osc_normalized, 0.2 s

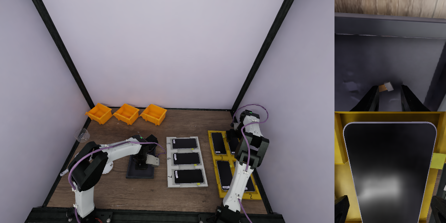R 440 -499 34, 1 -1 -100, -2 -100 1, 87. L 257 93 22, -4 6 -100, -100 -8 4, 22. Camera -83 -48 859, 69 0 -73, 2 -100 1

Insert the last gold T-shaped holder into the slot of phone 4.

[0.000, 0.000, 0.000, 0.000, 0.000, 0.000, -1.00, -0.001, 0.003, -0.001, 0.018, -0.018, 0.630, 0.50]
